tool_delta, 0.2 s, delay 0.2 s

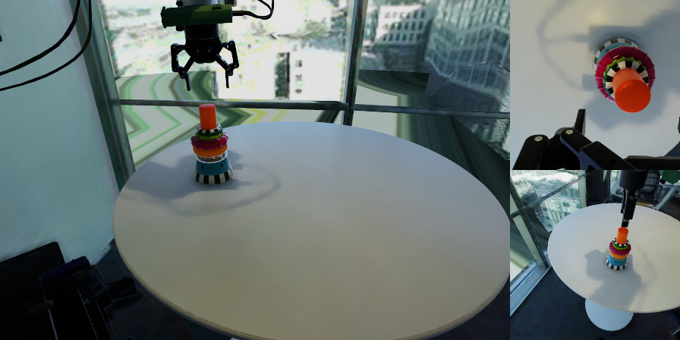R -114 180 750, 3 100 1, -100 3 -6, 88. Camera 410, -1 47 88, 100 2 0

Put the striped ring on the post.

R505507498497502500501
